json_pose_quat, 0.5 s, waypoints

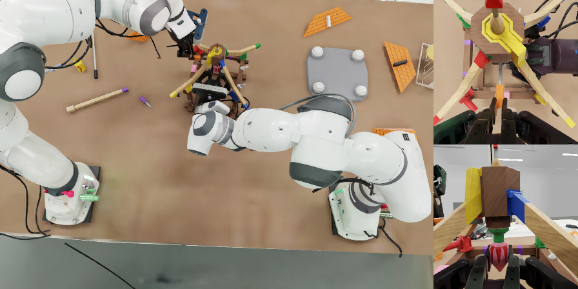R 441 14 170, 99 -14 2, -14 -99 0, 26. L 442 108 231, -4 -24 -97, -99 13 1, 11. Camera -262 -6 1205, 35 0 -94, 5 -100 2
{"right": {"position": [0.441, 0.014, 0.170], "rotation": [0.049, 0.699, -0.047, 0.712], "gripper": 0.026}, "left": {"position": [0.442, 0.108, 0.231], "rotation": [0.095, 0.656, -0.744, 0.080], "gripper": 0.011}}

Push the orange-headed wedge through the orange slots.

{"right": {"position": [0.441, 0.016, 0.170], "rotation": [0.046, 0.704, -0.043, 0.708], "gripper": 0.000}, "left": {"position": [0.441, 0.103, 0.232], "rotation": [0.094, 0.656, -0.744, 0.081], "gripper": 0.000}}
